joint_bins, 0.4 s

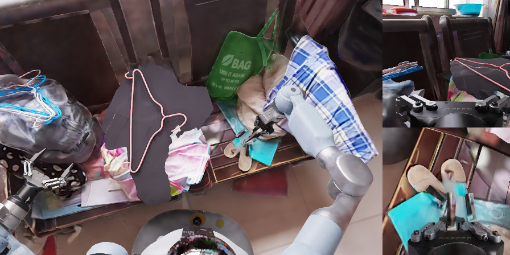R joints 9 54 -61 55 2 23 -71, 515 -234 56, -19 22 -96, 79 62 -1, 17. L joints 92 -69 -102 -116 -27 30 75, 302 458 383, 89 -36 -29, -37 -93 0, 104. Camera 132 20 1319, 30 2 -95, 7 -100 0

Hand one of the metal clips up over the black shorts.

132 127 121 129 133 128 131 15 128 128 128 128 128 128 128 255
